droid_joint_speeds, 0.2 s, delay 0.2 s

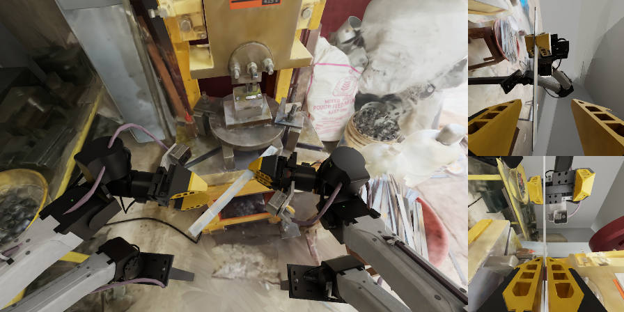R joints 16 56 22 34 -64 -90, 205 -59 963, 17 99 0, 0 0 100, 3. L joints -26 42 33 -6 65 -72, 127 45 989, -3 -99 -11, -9 -11 99, 71. Camera -26 -48 1353, 56 8 -82, 8 -100 -4

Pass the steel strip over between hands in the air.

[0.00, -0.01, -0.03, -0.01, 0.01, -0.01, 1.00, -0.20, 0.19, -0.16, 0.48, -0.22, -0.32, 0.25]
